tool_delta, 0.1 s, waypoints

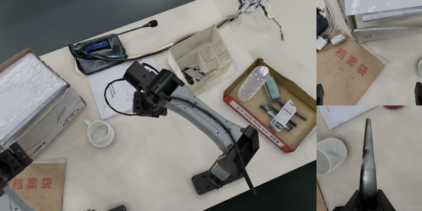R -44 858 267, -25 97 0, 97 25 -3, 19. L -416 775 90, -27 90 33, 76 -1 65, 94. Camera 1082, 0 95 32, 100 0 0

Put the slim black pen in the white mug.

R476453490507490515495 L500500500499500500501
